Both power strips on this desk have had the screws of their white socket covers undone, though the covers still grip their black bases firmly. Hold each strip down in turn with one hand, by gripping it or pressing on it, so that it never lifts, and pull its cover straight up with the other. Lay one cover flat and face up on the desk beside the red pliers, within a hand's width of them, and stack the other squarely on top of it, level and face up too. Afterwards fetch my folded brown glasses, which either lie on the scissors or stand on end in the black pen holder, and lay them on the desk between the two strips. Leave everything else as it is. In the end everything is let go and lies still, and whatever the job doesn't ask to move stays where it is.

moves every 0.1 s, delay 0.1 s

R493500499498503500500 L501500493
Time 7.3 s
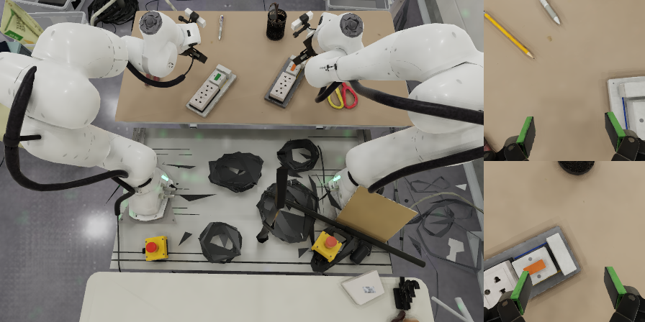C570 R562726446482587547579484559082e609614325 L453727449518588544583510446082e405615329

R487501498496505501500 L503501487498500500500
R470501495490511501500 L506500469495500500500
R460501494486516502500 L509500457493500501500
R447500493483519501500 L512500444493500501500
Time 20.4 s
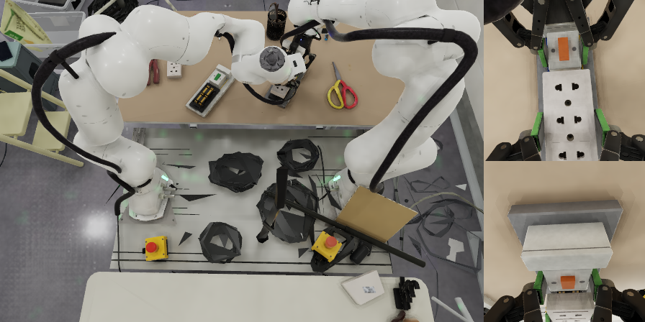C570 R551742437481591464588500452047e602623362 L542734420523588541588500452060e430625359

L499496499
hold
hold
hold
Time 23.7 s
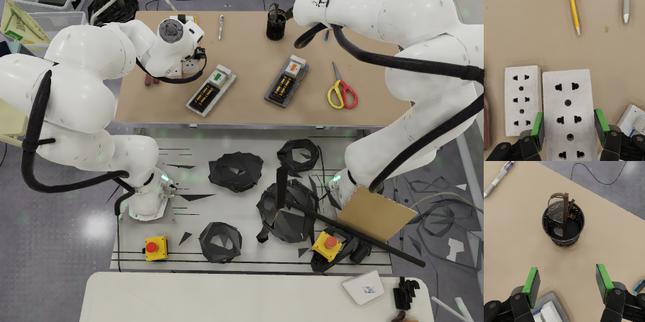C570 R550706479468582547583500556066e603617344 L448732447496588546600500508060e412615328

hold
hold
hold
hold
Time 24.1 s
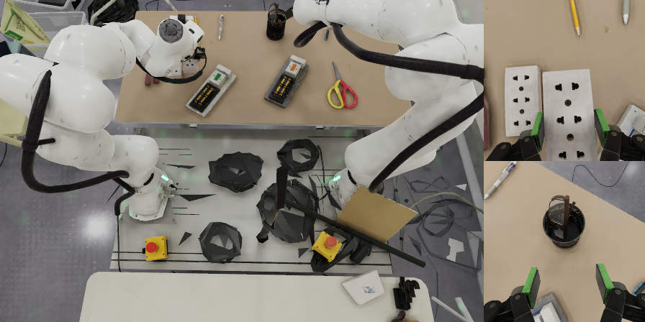C570 R550706479468582547583500556066e603617345 L448731447496588547600500508060e412615328

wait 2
L492502502
L485503504
L465507509
L452509513
L457518512
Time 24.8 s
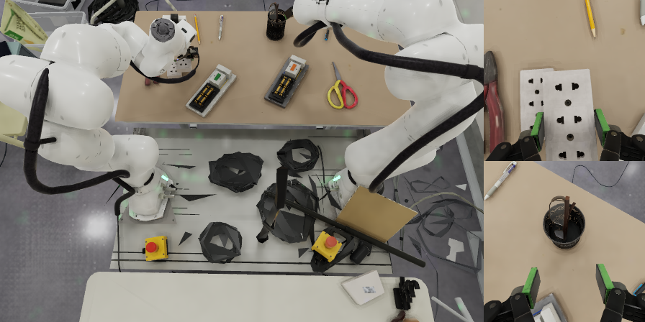C570 R550706479468582547583500556066e603617345 L437733449495588546600501509060e411615329

L473523508
L492520503
L497513503
L503505501
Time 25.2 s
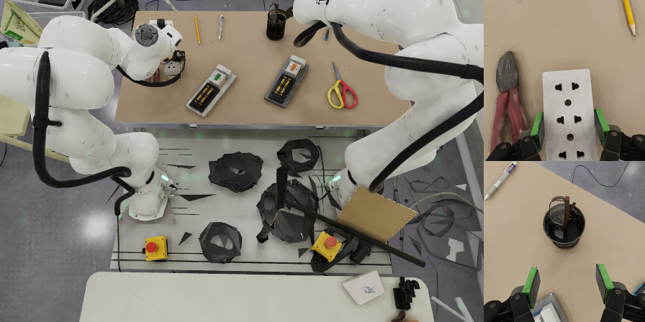C570 R550706479468582547583500556066e603617345 L427741452496589546600500508060e409615337

L502502501
hold
hold
hold
R497500504501503499500 L500501500500501499514
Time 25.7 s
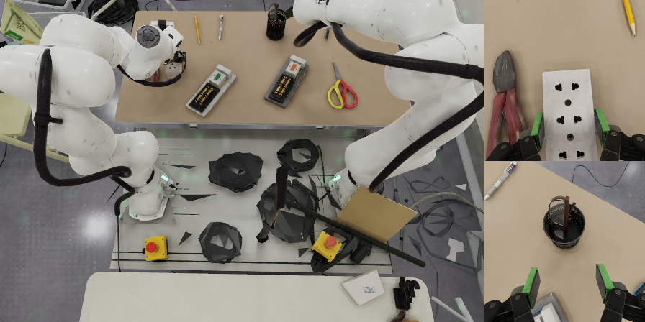C570 R550706479468582547583500556066e603617345 L427741452496588547600501508060e409615338

R493501507502507499500 L500501500500500499510
R488502513503511497500 L500500500500500500510
R487503513503510497500 L500499500500500500505
R487502515503511497500 L500500500
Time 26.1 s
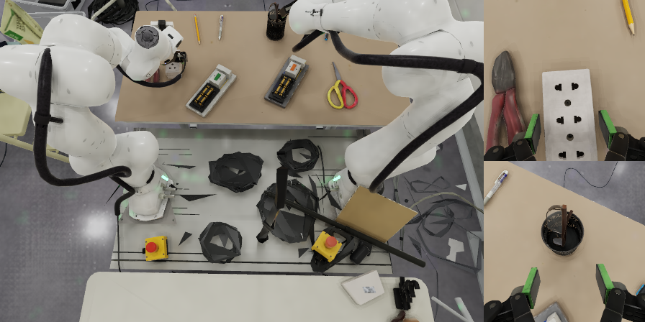C570 R546706483474581552588497547066e602618348 L427742452497588547600500508070e409615338

R489501514503511498500
R486502516504512496500 L500494500
R487502517504513496500 L500494500
R482502522505517496500 L499490499
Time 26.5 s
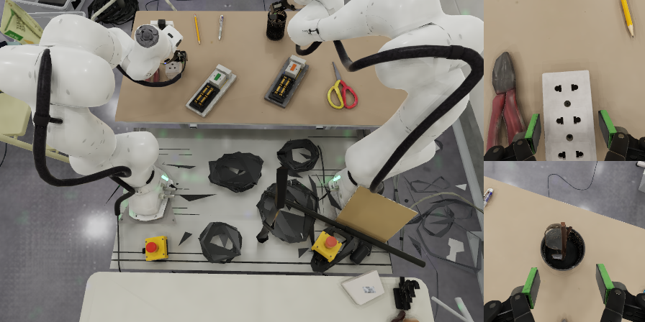C570 R540708489486580559594492532066e600620355 L427740452497588547600500508070e409615337

R486501518504514497500 L500495498
R486512523504512496500 L499480497
R490522528504513497500 L500466495
R493525528504508498500 L500458485
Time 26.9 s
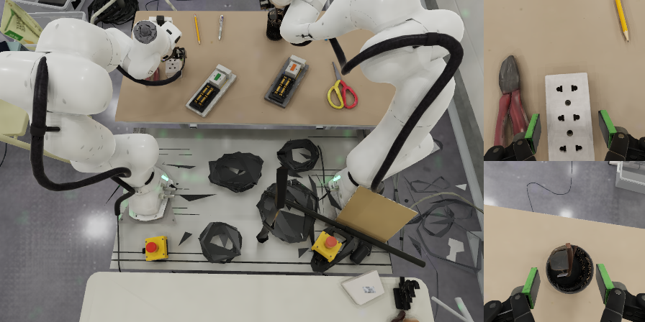C570 R534711497503577564598487512066e594625363 L427734452497588547600500508070e408615331

R497520521 L501464477
R506510513 L500479481
R504508511 L500487489
R498506505 L500496496
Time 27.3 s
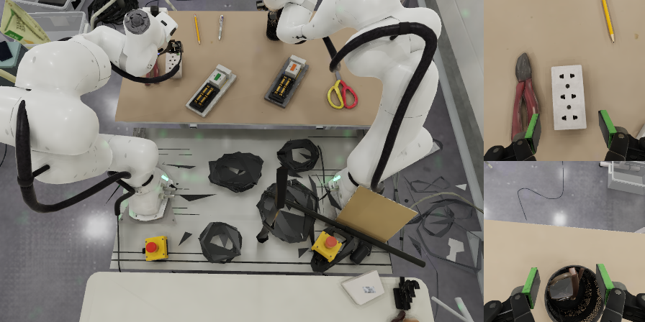C570 R533720505506575566599485507066e589631371 L427721445496588547600500508070e405616313

R499500503 L501499499
R501497500
hold
hold
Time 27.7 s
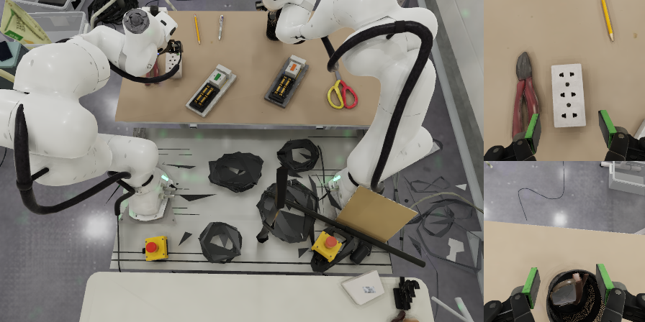C570 R533721506506575566599485508066e588632373 L428720445496588547600500508070e405616312

hold
R500499499500500500460
R500500499500500500460
R500500500500500500460
R500500500500500500460
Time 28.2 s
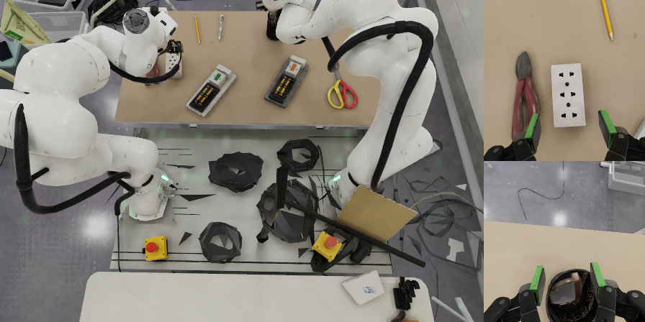C570 R533720506506575566599485507049e588632372 L428720445497588547600500508070e405616312

R500499500500500500460
R500500500500500500464
R500495501500500500472
R500489502500500500472
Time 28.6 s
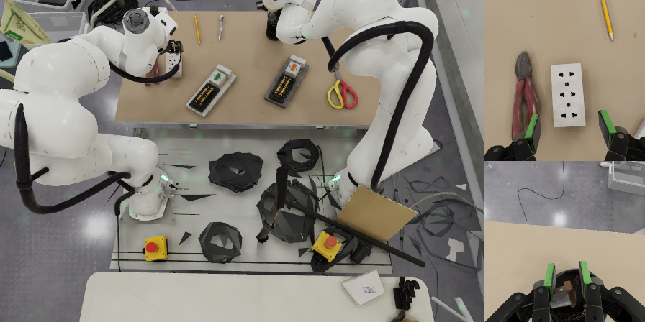C570 R533720506506575566599485507028e589632372 L428720445497588547600500508070e405616312

R499475505500500500472
R499467507
R498461508
R498462508
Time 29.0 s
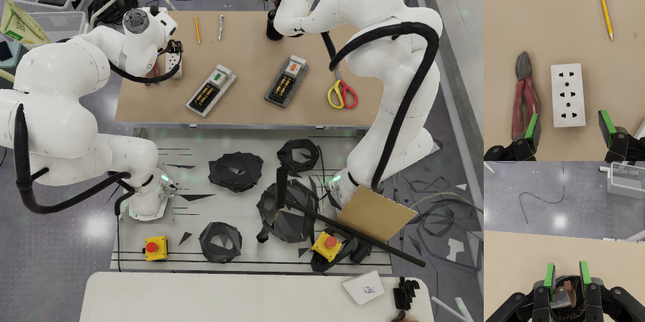C570 R533709508506574567599485507028e590630371 L428720445497588547600500508070e405616312

R498463508
R499465508
R499476506
R499485504
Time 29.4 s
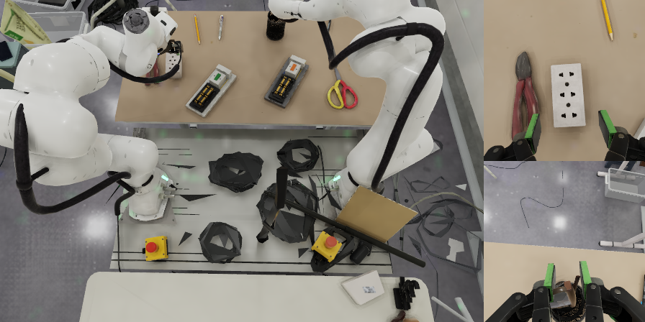C570 R532693512506574566599485507028e590629369 L428720445497588547600500508070e405616312

R499496501
hold
hold
hold
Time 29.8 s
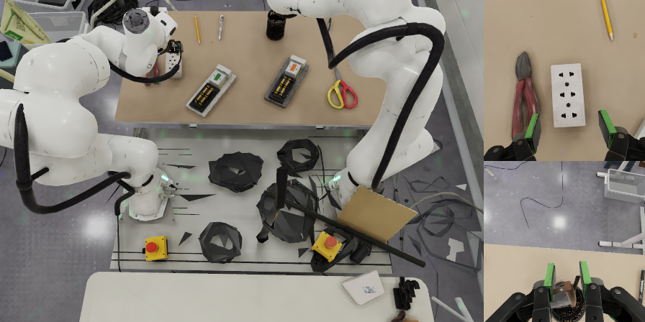C570 R532691512506575566599485507028e590629369 L428720445497588547600500508070e405616312

hold
hold
hold
hold
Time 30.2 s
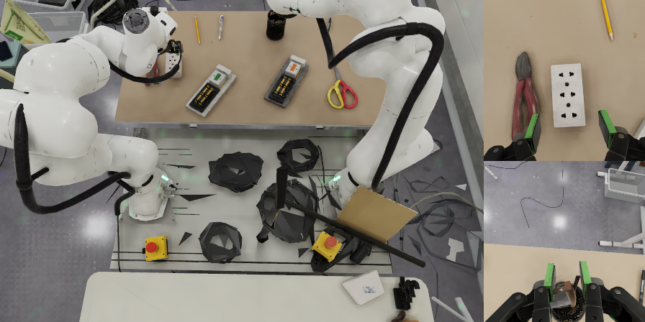C570 R532691512506575566599485507028e590629369 L428720445497588547600500508070e405616312

hold
R498500493497502501490
R496499486495503502490
R491497466491506503490
R489497451487508505490
R486501438483510506490
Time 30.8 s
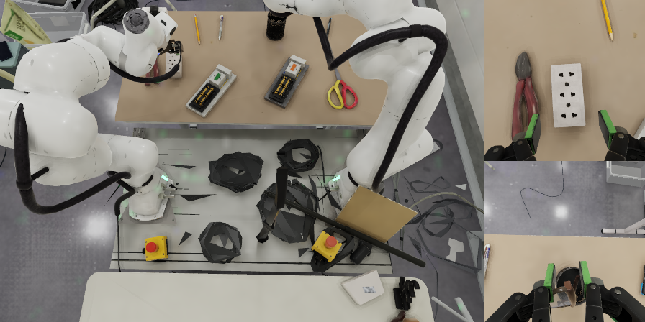C570 R529691503507582557599490502028e590628367 L428720445497588547600500508070e405616312

R486504437481511507490
R487517438479513508490
R486524441479514509490
R488534446478514509490
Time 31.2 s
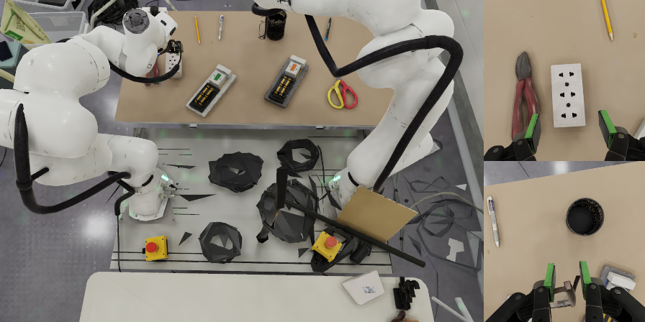C570 R523695476506595529599499486028e591624360 L428720445497588547600500508070e405616312

R488537448478513509490
R488538449478513509490
R487539449478514509490
R488539450479514508490
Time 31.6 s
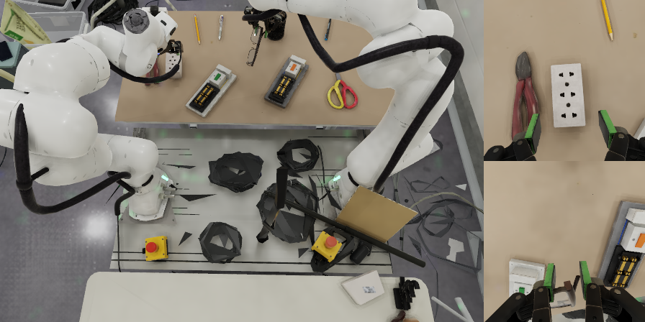C570 R518711453496600495594503465028e591624360 L428720445497588547600500508070e405616312

R489539454480513508490
R492540467486509506490
R495542480492506504490
R498540492497503501490
